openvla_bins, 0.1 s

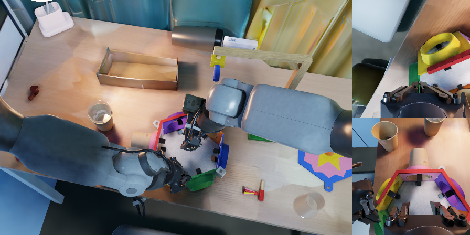R 22 67 1022, -30 34 89, 19 -90 40, 44. L 38 172 1008, 45 23 86, -32 -86 39, 4. Camera 1089, 0 -41 -91

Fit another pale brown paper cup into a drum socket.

127 129 129 128 128 128 125 128 128 128 128 128 128 0
